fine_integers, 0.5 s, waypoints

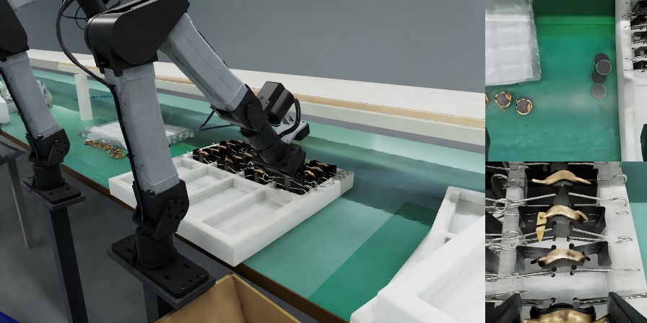R 361 -257 87, 69 -2 -72, -2 -100 2, 56. L 273 270 323, 49 -2 -87, 0 -100 2, 98. Camera -288 -689 400, 70 63 -35, 67 -74 0
36063,-25677,8650,28960,-156,11572,5558,27304,27025,32310,30194,142,7868,9820

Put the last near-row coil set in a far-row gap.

36313,-25742,7056,29210,-75,11167,4462,27313,27024,32331,30188,141,7882,9820
